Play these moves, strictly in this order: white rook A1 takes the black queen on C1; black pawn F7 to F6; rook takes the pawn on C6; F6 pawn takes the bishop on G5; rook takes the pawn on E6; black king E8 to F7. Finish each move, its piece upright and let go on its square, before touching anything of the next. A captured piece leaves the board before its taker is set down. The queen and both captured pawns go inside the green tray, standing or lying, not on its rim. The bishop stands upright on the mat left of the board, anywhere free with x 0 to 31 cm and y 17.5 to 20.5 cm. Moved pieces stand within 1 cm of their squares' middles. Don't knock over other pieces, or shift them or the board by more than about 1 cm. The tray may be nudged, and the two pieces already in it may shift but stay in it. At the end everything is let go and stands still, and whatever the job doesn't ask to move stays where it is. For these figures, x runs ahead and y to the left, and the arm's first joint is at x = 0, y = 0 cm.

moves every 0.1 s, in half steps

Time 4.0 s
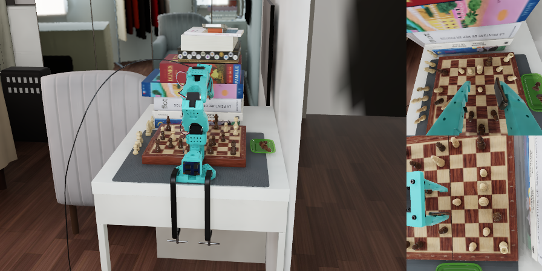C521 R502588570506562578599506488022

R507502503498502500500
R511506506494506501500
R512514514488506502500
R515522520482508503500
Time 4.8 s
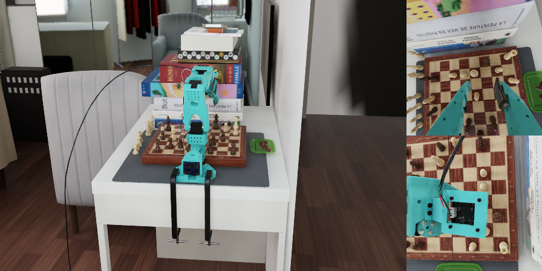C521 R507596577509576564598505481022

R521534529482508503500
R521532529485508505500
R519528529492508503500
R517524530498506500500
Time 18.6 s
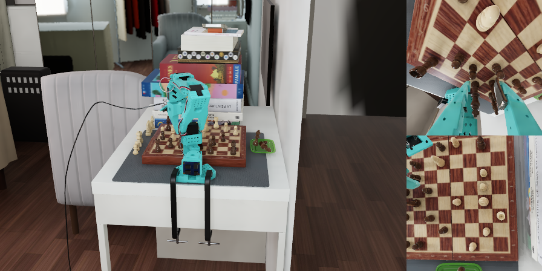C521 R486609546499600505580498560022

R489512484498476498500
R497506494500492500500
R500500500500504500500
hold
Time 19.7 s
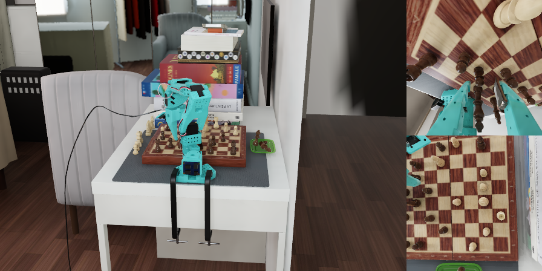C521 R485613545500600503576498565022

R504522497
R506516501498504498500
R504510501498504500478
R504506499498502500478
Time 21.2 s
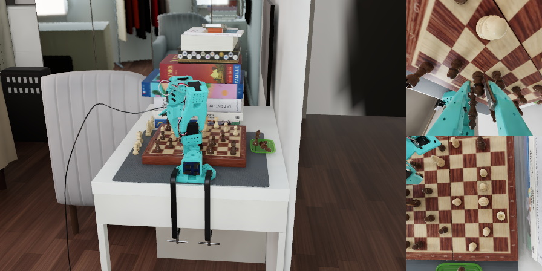C521 R486612549500600502580499559011

R503500532504510501490
R502506524502508502490
R503508518502506502490
R501504506
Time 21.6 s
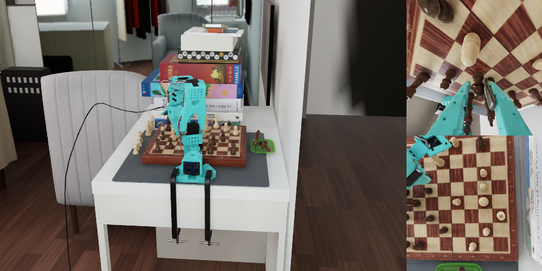C521 R486613552500600502583499556011

R498500502500498500490
hold
hold
hold
hold
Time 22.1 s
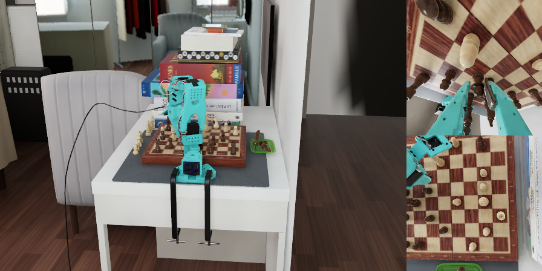C521 R486613553500600502583499556011

hold
hold
R499510496498500498490
R499518492496498499490
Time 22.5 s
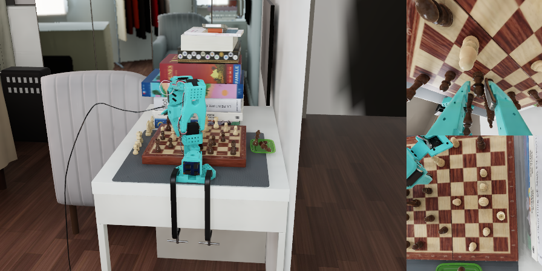C521 R486613553500600503583498556011

R499520494
R501518494
R499510496498498498514
R499506496498498498512
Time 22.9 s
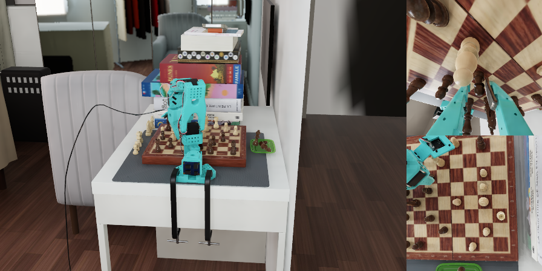C521 R486615553500600503583499556016

R499504496498498498509
R499504496
R499502496
R499502496
R499502496
R495490497502498500500
R492476499504494501500
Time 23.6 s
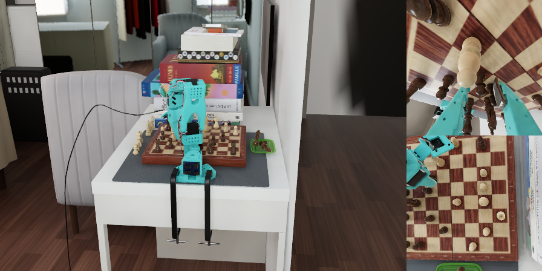C521 R486615553500600502582499557021

R493470497504496501500
R498466498
R510472498504508501500
R518478499507520503500
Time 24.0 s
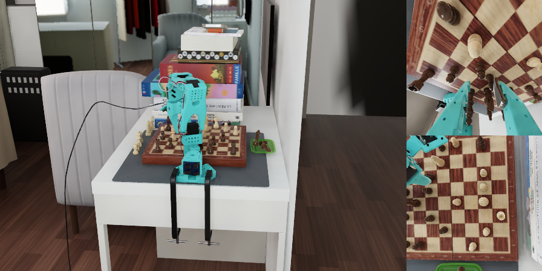C521 R486610552499600504583498556021

R535488492511538504500
R549498488513550506500
R558504484517558505500
R561502486523562506500
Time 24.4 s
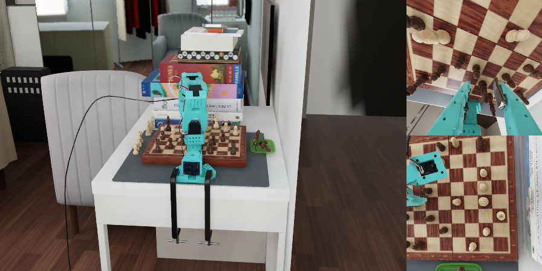C521 R496608551499599516597497523021

R559500486527562504500
R557500487527562504500
R547504488525552502500
R539506490520542501500
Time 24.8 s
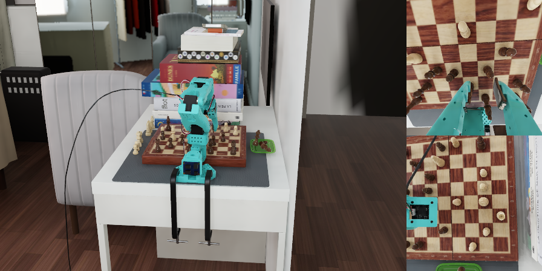C521 R506608548507594533599499483021

R527508493514530500500
R518510497510520500500
R506508497502506500500
R498504498498498500500
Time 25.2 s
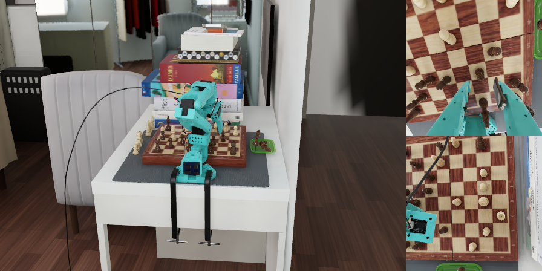C521 R509609548511592537596500473021

R498502498
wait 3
R498510500
R500518500496500501500
R500526502
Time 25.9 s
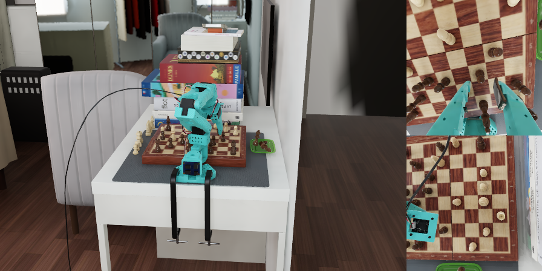C521 R509611549511592537596500473021

R500530502
R504524499496502501500
R506518497496506501500
R504510497496504503479
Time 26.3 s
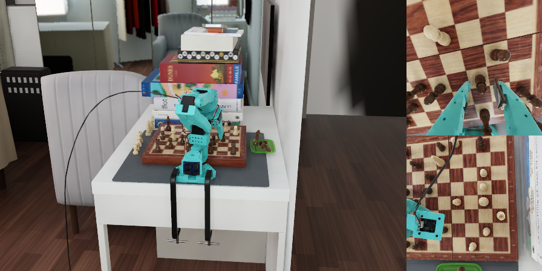C521 R509615549510593536596500472017

R501506496496502501478
R502504498498500500488
R502504498498502500490
R500504498498502500490
R500504498498500500490
R502492500500500500490
R502480500502502500490
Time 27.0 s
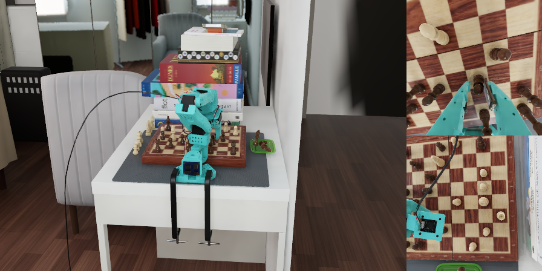C521 R509615549510593535596500472010

R510480498496508501490
R518480499494512503490
R532488499489522506490
R542492499487530508490
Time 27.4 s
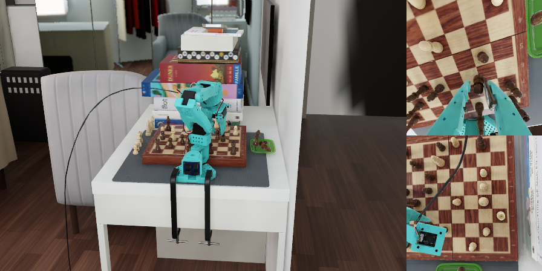C521 R514611549512595530592500461010

R546496498487532508490
R547498500489530508490
R549502502491528508490
R549504504493526507490
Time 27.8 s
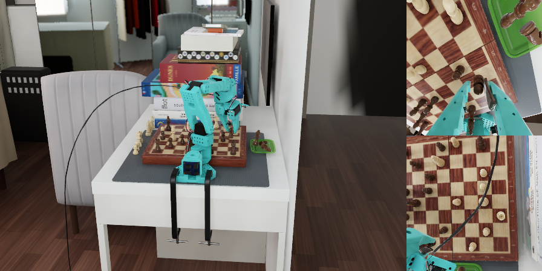C521 R524610550513597521583501444010

R551506504493524505490
R553508503495524505490
R553510503497524505490
R553512503497522505490
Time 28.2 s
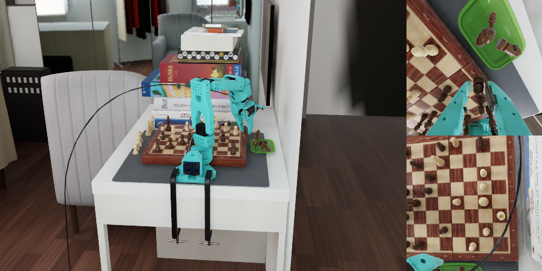C521 R535612552514598517573502432010

R547512504500518500490
R541512505502516498490
R531512503502512498490
R525514502502508498490
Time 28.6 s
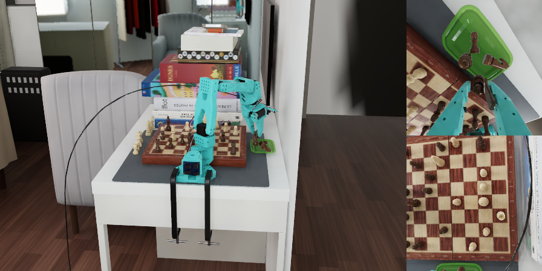C521 R541614552515598516567502426010

R510508500
R500502502500498500490
hold
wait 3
R498510498498500500490
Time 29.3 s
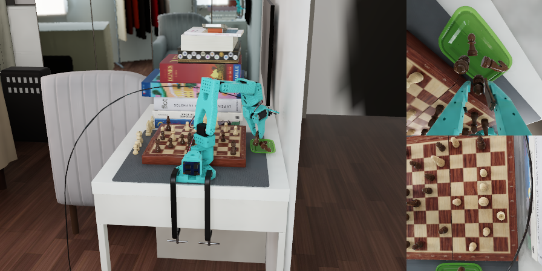C521 R542615552515598516566502425010

R495520497498500502490
R497526496
R499528496
R499522496
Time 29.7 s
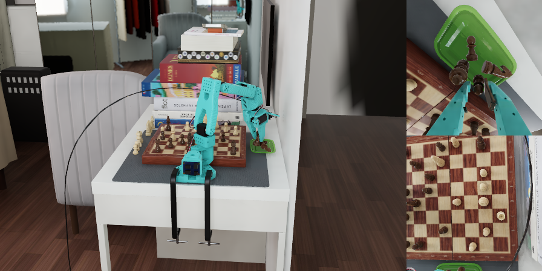C521 R543618553516597517566502425010

R497516496
R497510496496502503514
R497506496498502502512
R498504498498500502510
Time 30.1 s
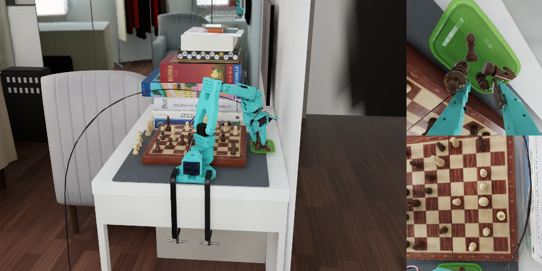C521 R542620553515598516566502425020

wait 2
R497504496
R497504496
R498486502502500500500
R495470507504498497500
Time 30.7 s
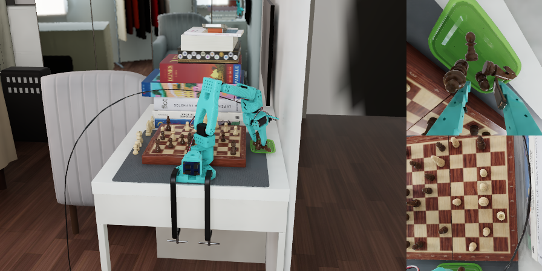C521 R542619552514598515566502425021

R493466505
R497464505503498495500
R483468521507492495500
R472470537509484492500
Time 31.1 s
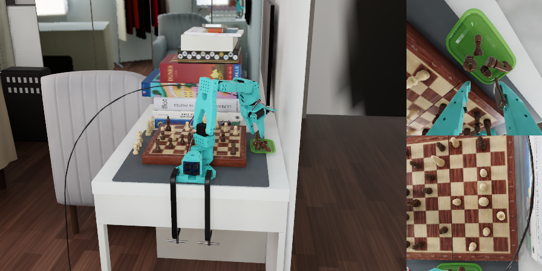C521 R540614555516597519569502428021

R455472560514474490500
R443474574522470488500
R430478582526466488500
R426482583527464490500
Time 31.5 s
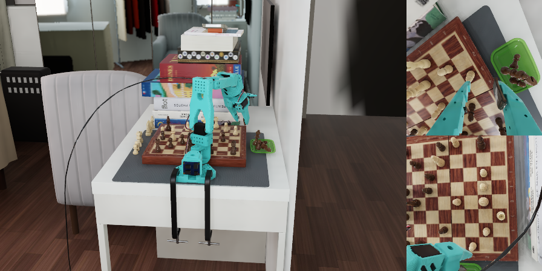C521 R529608570519591537583505445021

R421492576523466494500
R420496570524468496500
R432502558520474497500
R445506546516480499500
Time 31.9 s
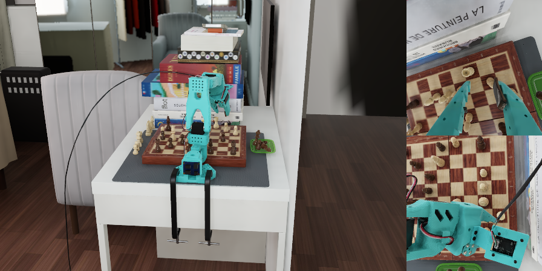C521 R515606584513582556593510464021

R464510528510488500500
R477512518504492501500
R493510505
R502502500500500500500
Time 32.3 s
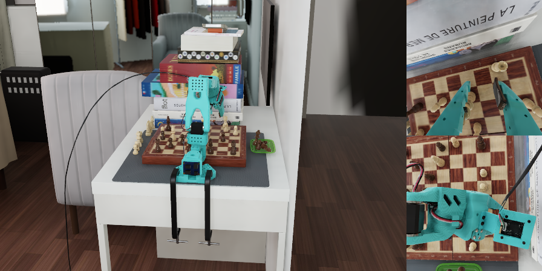C521 R511608587511581558594511468021

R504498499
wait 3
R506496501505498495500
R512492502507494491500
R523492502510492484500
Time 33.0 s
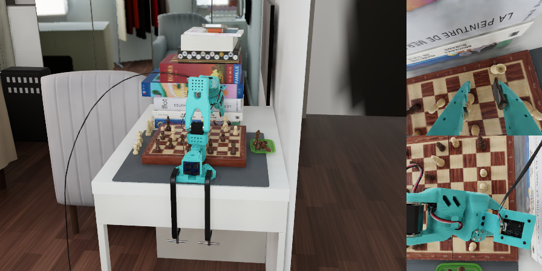C521 R513607588512578562595508471021

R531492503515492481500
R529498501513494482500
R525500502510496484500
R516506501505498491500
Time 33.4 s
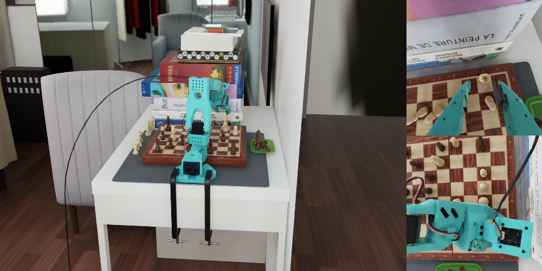C521 R517606589517570569597499476021

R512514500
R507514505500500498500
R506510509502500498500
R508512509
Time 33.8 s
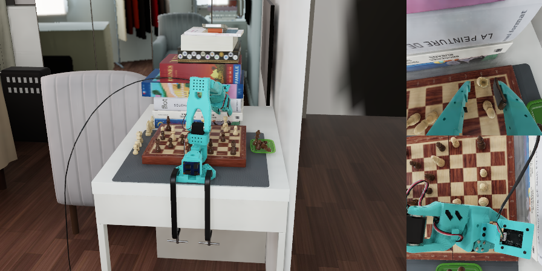C521 R518609590518569570597498476021

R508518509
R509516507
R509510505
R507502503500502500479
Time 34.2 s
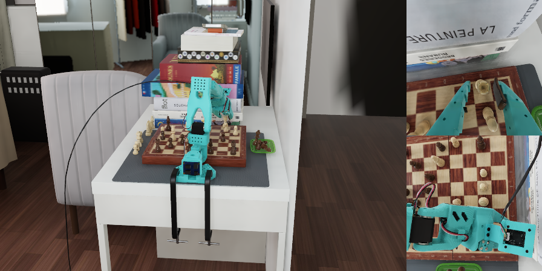C521 R519612591519569570597498476017

R504500501500500500479
R504498501502500500487
R504500499500500500487
R502500500500500500487
R502490498
R503480495
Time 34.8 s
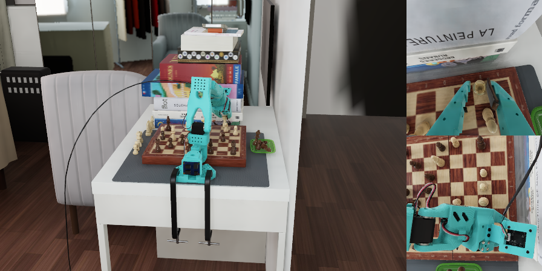C521 R519611591519569570597498476013

R491480485494500503490
R480482475491500508490
R473486462489500508490
R472490450489498508490
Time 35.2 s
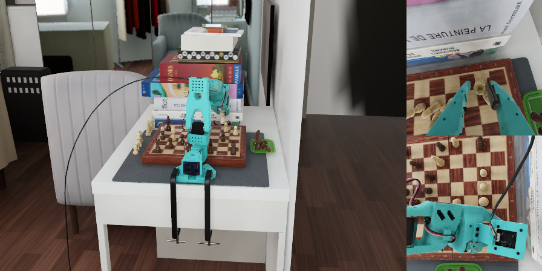C521 R517607585517573566597500476013

R475490445491498506490
R480492442490500504490
R487494443492502503490
R491496445494502503490
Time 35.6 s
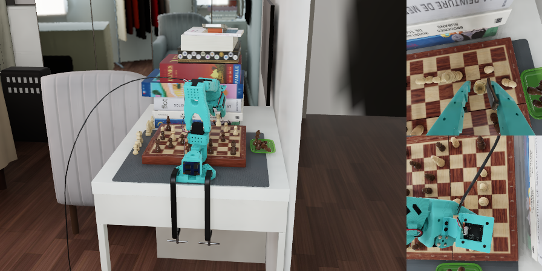C521 R513605574515577562597500476013

R491498447494504503490
R492498451
R492498453
R493500455500504500490
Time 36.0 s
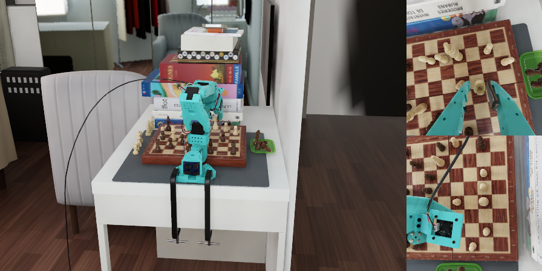C521 R511605565515578561597501475013

R495502458
R496502460502504500490
R496504464504504499490
R496506466
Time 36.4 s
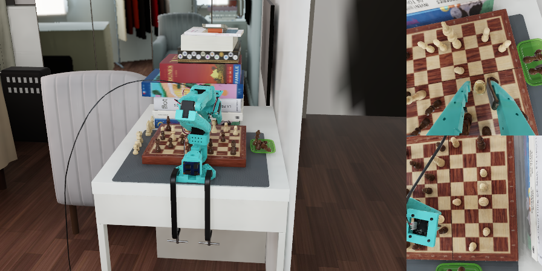C521 R510605558516576563596501473013

R497508468504504499490
R497506472506506499490
R498510476506506499490
R500512478504506499490
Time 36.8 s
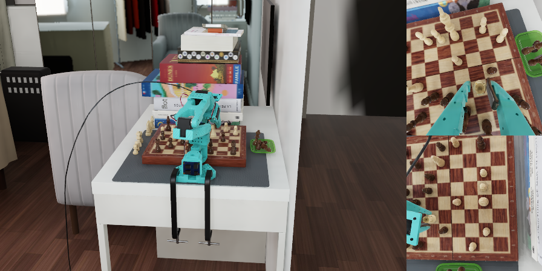C521 R510607553519573566596502471013

R501514482502504500490
R500512486504504499490
R500514490
R501514492500504502490
